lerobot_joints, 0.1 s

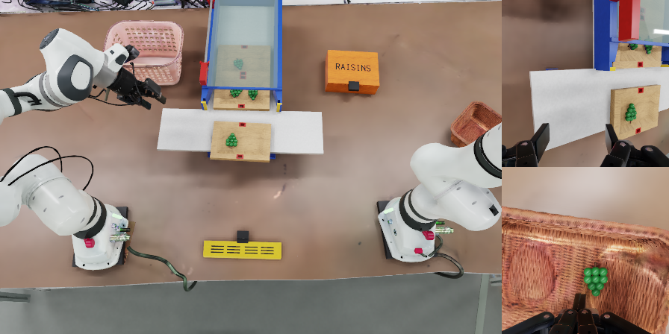R joints -58 6 1 -144 -1 148 -17, 252 -909 94, -2 3 -100, -62 -79 -1, 0. L joints -48 -37 26 -161 -22 137 -5, 328 300 268, -3 -53 -85, -5 -85 53, 66. Camera -304 -4 1267, 38 1 -93, -2 -100 -1
{"right_j1.pos": -57.7, "right_j2.pos": 6.2, "right_j3.pos": 0.5, "right_j4.pos": -143.9, "right_j5.pos": -1.1, "right_j6.pos": 147.9, "right_j7.pos": -17.4, "right_grip.pos": 0, "left_j1.pos": -47.5, "left_j2.pos": -36.6, "left_j3.pos": 25.8, "left_j4.pos": -160.8, "left_j5.pos": -21.6, "left_j6.pos": 137.5, "left_j7.pos": -4.7, "left_grip.pos": 75}

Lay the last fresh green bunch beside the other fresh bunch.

{"right_j1.pos": -60.6, "right_j2.pos": 3.0, "right_j3.pos": 0.2, "right_j4.pos": -148.7, "right_j5.pos": -1.7, "right_j6.pos": 152.1, "right_j7.pos": -20.0, "right_grip.pos": 0, "left_j1.pos": -47.5, "left_j2.pos": -36.6, "left_j3.pos": 25.8, "left_j4.pos": -160.8, "left_j5.pos": -21.6, "left_j6.pos": 137.5, "left_j7.pos": -4.7, "left_grip.pos": 75}
